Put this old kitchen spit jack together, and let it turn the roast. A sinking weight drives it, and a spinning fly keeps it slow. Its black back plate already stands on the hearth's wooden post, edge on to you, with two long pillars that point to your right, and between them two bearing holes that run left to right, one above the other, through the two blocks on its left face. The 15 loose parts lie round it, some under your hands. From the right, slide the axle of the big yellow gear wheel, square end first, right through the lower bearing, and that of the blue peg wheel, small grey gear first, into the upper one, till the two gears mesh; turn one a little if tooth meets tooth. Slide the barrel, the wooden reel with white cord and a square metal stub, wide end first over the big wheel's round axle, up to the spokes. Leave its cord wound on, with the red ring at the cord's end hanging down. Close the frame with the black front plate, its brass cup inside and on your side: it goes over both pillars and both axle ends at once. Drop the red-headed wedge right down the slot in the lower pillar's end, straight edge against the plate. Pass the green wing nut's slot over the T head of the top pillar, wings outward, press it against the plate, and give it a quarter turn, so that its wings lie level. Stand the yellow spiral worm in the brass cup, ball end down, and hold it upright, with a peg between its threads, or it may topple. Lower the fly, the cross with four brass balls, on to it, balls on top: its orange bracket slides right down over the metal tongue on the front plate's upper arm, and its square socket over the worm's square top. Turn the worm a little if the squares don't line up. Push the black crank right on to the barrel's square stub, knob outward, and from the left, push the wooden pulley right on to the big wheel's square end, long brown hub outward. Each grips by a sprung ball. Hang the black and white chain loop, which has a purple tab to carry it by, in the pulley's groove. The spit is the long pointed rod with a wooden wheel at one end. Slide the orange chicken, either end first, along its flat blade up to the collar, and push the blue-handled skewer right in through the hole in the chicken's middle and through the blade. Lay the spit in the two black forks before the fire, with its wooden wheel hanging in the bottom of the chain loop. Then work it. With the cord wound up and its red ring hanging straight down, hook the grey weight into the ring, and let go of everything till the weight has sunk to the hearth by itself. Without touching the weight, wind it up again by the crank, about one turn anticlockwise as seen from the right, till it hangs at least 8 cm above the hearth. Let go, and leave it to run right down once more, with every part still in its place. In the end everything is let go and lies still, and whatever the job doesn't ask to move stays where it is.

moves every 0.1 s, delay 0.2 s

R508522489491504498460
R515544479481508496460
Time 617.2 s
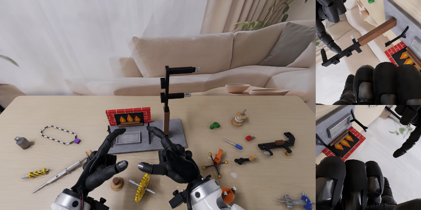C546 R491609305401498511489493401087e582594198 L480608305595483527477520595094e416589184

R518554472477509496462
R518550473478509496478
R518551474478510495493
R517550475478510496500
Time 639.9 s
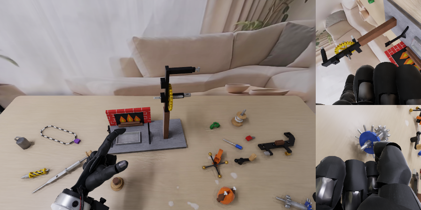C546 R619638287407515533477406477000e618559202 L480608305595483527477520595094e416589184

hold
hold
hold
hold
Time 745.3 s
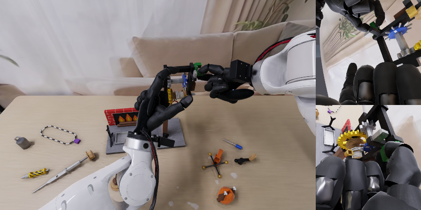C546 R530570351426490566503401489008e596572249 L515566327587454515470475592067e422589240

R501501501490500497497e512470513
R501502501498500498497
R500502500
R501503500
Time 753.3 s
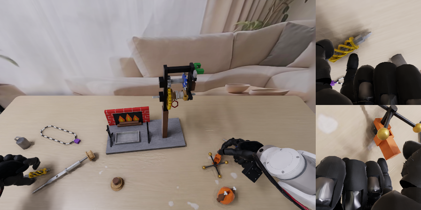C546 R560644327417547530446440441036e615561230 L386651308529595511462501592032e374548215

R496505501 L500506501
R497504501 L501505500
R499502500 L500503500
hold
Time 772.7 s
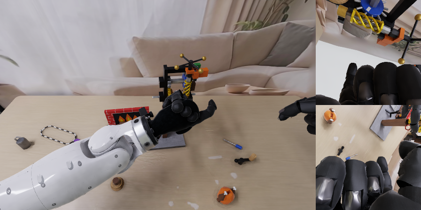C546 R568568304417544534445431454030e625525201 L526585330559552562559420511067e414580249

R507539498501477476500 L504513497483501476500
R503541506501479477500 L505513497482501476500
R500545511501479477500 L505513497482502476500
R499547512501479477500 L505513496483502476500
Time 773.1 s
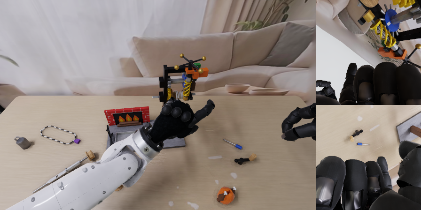C546 R573583304433573511442457431030e625523205 L528589329578541547528409532067e423588243

R499548512501480477500 L505513496483501476500
R499549512500480477500 L505513496482502476500
R499550511500480477500 L505513496482502476500
R499550511500480476500 L505512497483501476500
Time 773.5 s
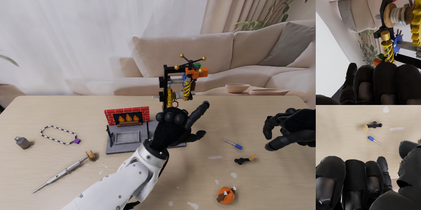C546 R574601310463593498454480413030e625532218 L530593327591520536497416555067e434593237

R500552510500480476500 L504508497490501487500
R500552511500480476500 L502504499497500497500
R501552510499480475500
R501552510500480476500e483533520
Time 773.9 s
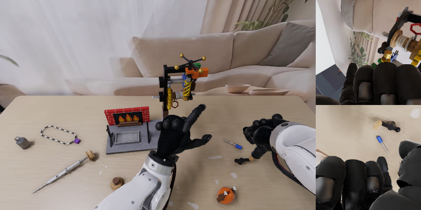C546 R575620316501600497478497402030e621544230 L531596326594506533481428567067e442596233

R502552510500480476500e482533517
R503553509500481475500
R502532505500489485500
R502514497498498496500
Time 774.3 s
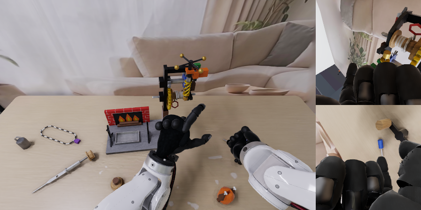C546 R575639323537593506509503400030e615555237 L531596326594506533481428567067e442596233

R502501500
hold
hold
hold
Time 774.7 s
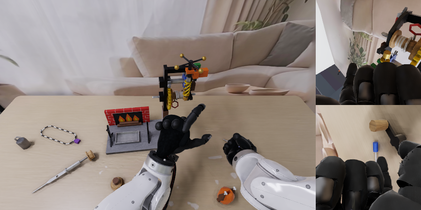C546 R575643322540592505510501401030e613558239 L531596326594506533481428567067e442596233

R501503501
R502505501
R502505501
R502507500499501500500
R502508499
R502507499
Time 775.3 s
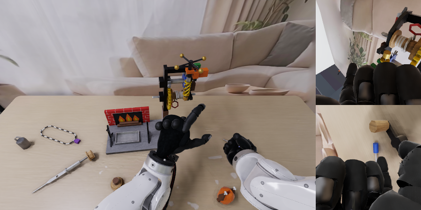C546 R576644323540591504510500401030e613558239 L531596326594506533481428567067e442596233

R502507499
R502508499
R502507499
R502507499
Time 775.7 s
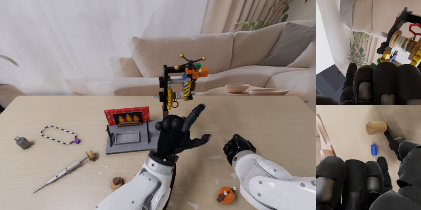C546 R577647323540592504510500400030e612559239 L531596326594506533481428567067e442596233

R502507499
R502507498
R503507498
R502508499500501501500
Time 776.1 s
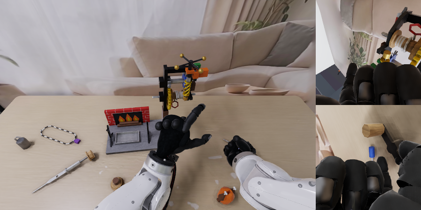C546 R578649323540591504510500400030e611560240 L531596326594506533481428567067e442596233

R502507499
R502506499
R503507499
R502506499
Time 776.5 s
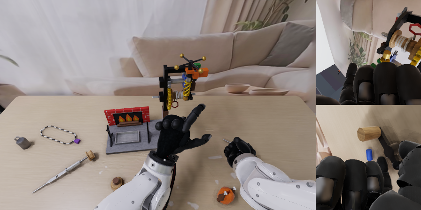C546 R579651323540592504509501400030e611561239 L531596326594506533481428567067e442596233

R501504498
R500502499
R500502499
R500502499
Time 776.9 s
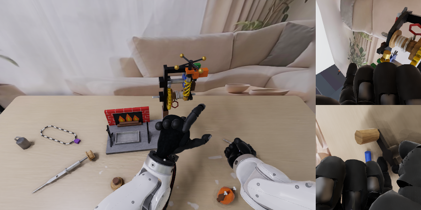C546 R579652323540592504509500400030e611561239 L531596326594506533481428567067e442596233

R499501498
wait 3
R500500500499500500468
R500500500499500500468
R500499501500500500491
R500499501500500500491
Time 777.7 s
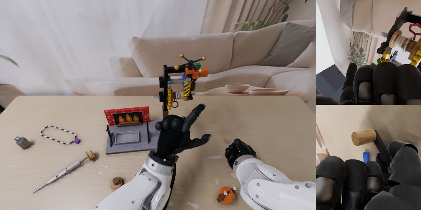C546 R579653322539592503509500400014e611561239 L531596326594506533481428567067e442596233

R500499501500500500491
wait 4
R500486500
R500473500
R494463507504497507491
R487460512506494514491
R484463517508492520491
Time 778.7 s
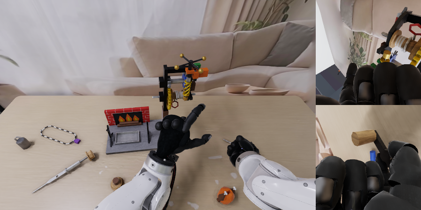C546 R578644323536593505510501401014e614557237 L531596326594506533481428567067e442596233

R480467520510491525491
R482470520510491525491
R483472519510490525491
R485472520510491525491
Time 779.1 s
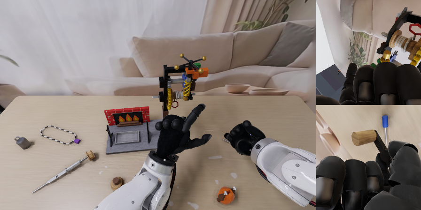C546 R569630330500598519520519404014e619550232 L531596326594506533481428567067e442596233

R486474520510491525491
R485474520510491525491
R485475520509491525491
R484475521509491525491
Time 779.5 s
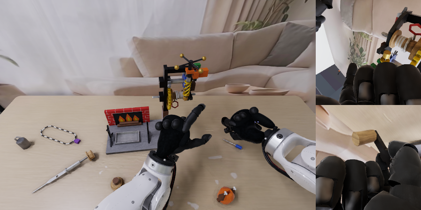C546 R560617338459586529523541412014e619551231 L531596326594506533481428567067e442596233

R484476522509491525491
R484476522509491525491
R484476522509492525491
R483474523509492525491
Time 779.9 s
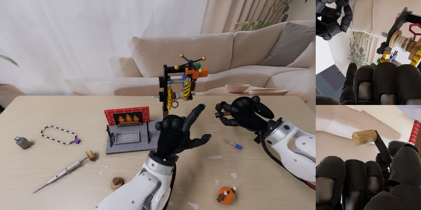C546 R551606346425559530516560421014e612559238 L531596326594506533481428567068e442596233

R482475524509491525491
R481482522507494518491e458524529
R480490519504498511491e464517522
R491495511502500506491
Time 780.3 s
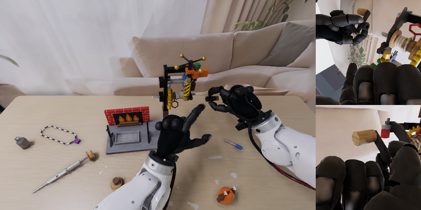C546 R540595355406525523502572431014e598569249 L531596326594506533481428567068e442596233

R499500504
R503501501
hold
hold
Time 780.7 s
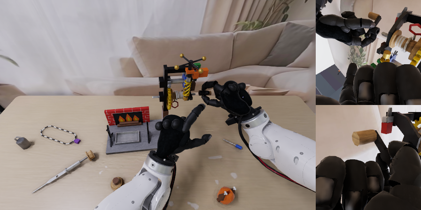C546 R538594356405522523500573432014e592572253 L531596326594506533481428567068e442596233

R498501500502499499491
R495501499505498498491
R494501499504498499491
R494502499
R494502499
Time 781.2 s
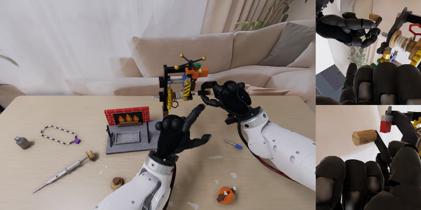C546 R537594356405522523502576436014e591572254 L531596326594506533481428567068e442596233

R494502499
R493501499
R494502499
R495501498
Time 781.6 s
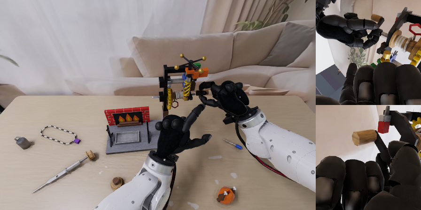C546 R535594356405522523503577436014e590572255 L531596326594506533481428567068e442596233

R495502498
R495501499
R495501499
R494501499e498506496
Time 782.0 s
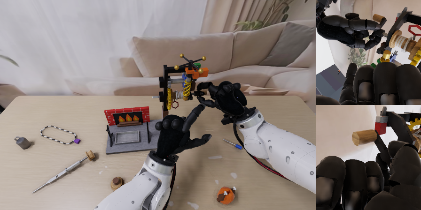C546 R534595356405522522503577436014e590572254 L531596326594506533481428567068e442596233

R493500499e497506496
R493500499
R500500500
R500500500500500500491
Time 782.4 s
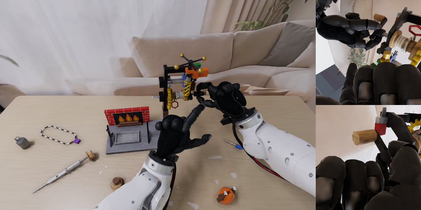C546 R534595356405522523502576436014e589573253 L531596326594506533481428567068e442596233

hold
hold
hold
hold
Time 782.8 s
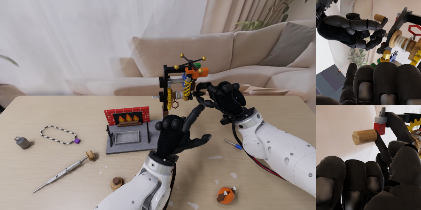C546 R533595356405522523503576436014e589574253 L531596326594506533481428567068e442596233

R500500499
hold
R498500499
R497500499
R497500499
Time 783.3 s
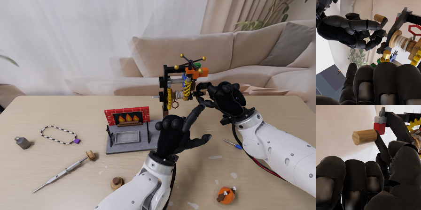C546 R533595356405522523502576436014e590574253 L531596326594506533481428567068e442596233

R497500499
R497500499
R496500499
R497500499
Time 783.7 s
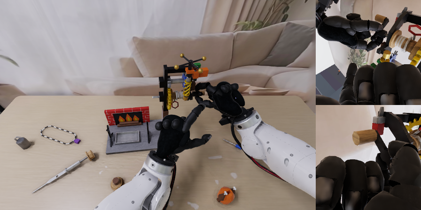C546 R532595355405522523502576436014e590574253 L531596326594506533481428567068e442596233

R497500499
R496501499
R495500499
R496500499
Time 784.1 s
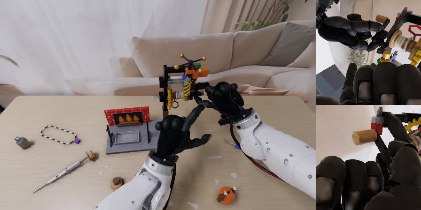C546 R531595355405522524502576436014e590574253 L531596326594506533481428567068e442596233

R497500499
R497500499
R497500499
R497500499
R497500499
R498500499
R498500499
R499500500500500500519
R501500500500500500519
R502500500500500500509
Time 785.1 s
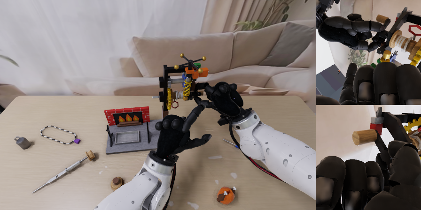C546 R531595355405522524502576436015e590574253 L531596326594506533481428567068e442596233

R503499500
R502499500
hold
hold
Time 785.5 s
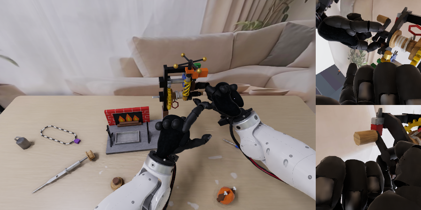C546 R531595355405522524502576435025e590574253 L531596326594506533481428567068e442596232

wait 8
R514497497 L481512493494498501466
R526494493 L462524485488496502466
R536494486 L452531481485495503488
R537494479 L454528480485495502500
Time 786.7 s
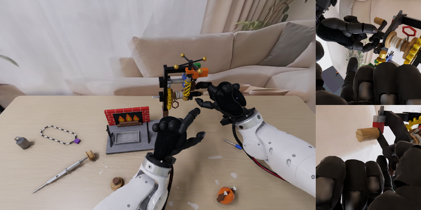C546 R537594354405523524502576436025e593573251 L524601324593510535480434572034e436596227

R523497486 L454527480485495502500
R506499495 L454528480485495502500
R497499499 L454528481485495502500
L454528481485495502500
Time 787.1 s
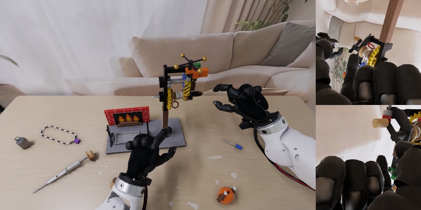C546 R547592349406523524502577436025e599571246 L505613317590521539476450583034e421596213

L454528481485496503500
L454528481485496503500
L454528481485495503500
Re498505497 L455528481485495502500
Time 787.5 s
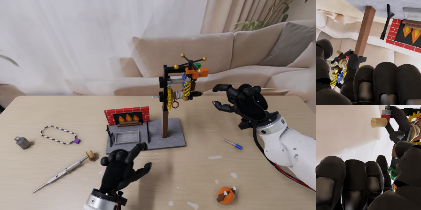C546 R546592349405522524502577436025e599571246 L486625309586533539471469591034e410591201

Re498505497 L454528481485495502500
L454528481485495503500
L454528481485496503500
L454527482485496503500
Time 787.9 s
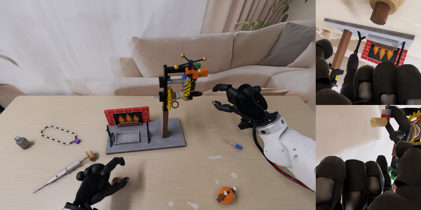C546 R546592349405522524502576436025e599572246 L467637302582543537465489593034e400583194

L473515489491498502500
L493504496
hold
hold
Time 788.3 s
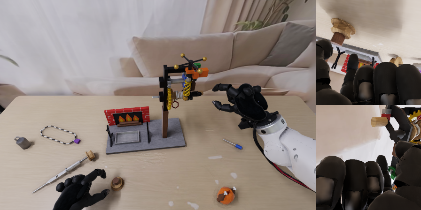C546 R546592349405522524502577436025e599572246 L455644297580550533461500592034e395578191

hold
hold
L503501501
L505503502500499500500
L504504502
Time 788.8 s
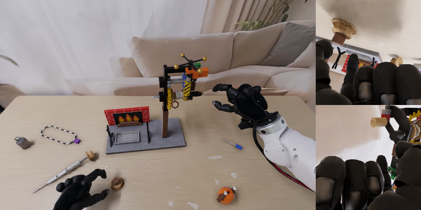C546 R546592349405522524502576436025e599572246 L455644297580550533462500592034e395578191

L504505501
L504505502501499500500
L503504502
L503504502
